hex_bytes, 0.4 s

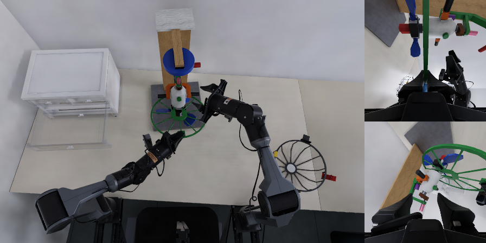R 79 740 397, -61 57 55, -47 30 -83, 59. L 8 822 274, 70 18 69, 0 -97 25, 5. Camera 1088, 2 93 37, 100 -2 0

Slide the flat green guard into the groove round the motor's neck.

8008008008008008006638467FE83F800800800FFF
